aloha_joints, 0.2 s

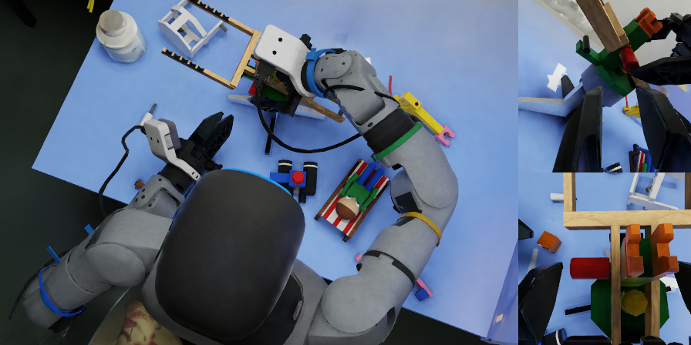R joints -83 -27 54 13 47 48 43, 305 83 166, 2 71 -71, 100 -4 0, 81. L joints 34 35 -14 -48 -60 -7 10, 221 118 154, 97 -25 -6, -13 -70 70, 24. Camera -14 -32 1008, 20 8 -98, 36 -93 0
[0.595, 0.612, -0.241, -0.840, -1.046, -0.119, 0.175, 0.29, -1.449, -0.470, 0.947, 0.227, 0.813, 0.834, 0.749, 0.98]

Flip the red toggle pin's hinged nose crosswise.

[0.595, 0.612, -0.241, -0.840, -1.046, -0.119, 0.175, 0.29, -1.448, -0.458, 0.954, 0.241, 0.801, 0.824, 0.739, 1.00]
